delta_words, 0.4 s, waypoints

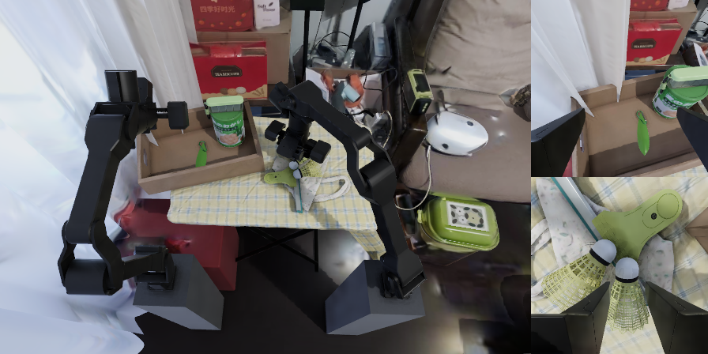R 84 802 537, 0 100 -5, -85 2 52, 32. L -276 608 542, 2 64 76, 100 -2 -1, 85. Camera 887, -1 87 50, 100 1 0

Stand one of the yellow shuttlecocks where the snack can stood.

R left 1 down 34 near 1 cw 1 tipright 1 open 1 L tipaway 0
